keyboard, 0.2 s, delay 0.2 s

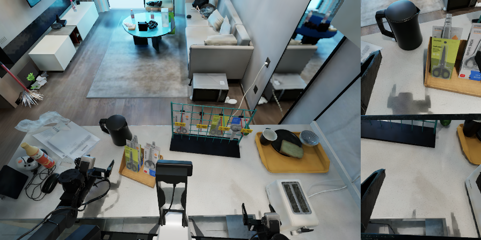R 322 783 163, 5 32 95, 100 -4 -4, 101. L -330 703 333, 9 34 94, 98 12 -14, 101. Camera 1051, 1 79 62, 100 -1 0

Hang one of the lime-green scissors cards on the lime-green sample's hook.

L> d6 f12 w10 k4 e1
